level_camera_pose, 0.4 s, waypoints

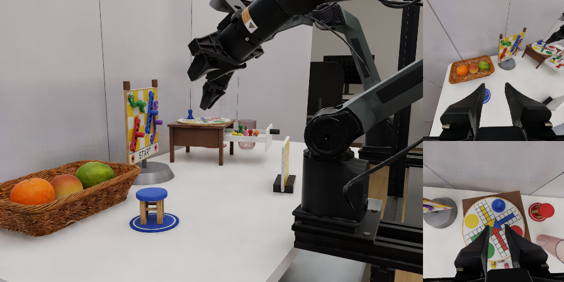R -17 108 1233, -46 87 17, 36 1 93, 31. L -15 4 702, -61 54 57, 68 0 73, 39. Camera 282, 0 18 98, 100 0 0
R496527558454587517536501593031 L496501425439554557568500573039

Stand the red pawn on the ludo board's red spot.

R526532538468587537577501564032 L496501425438554557568500573040
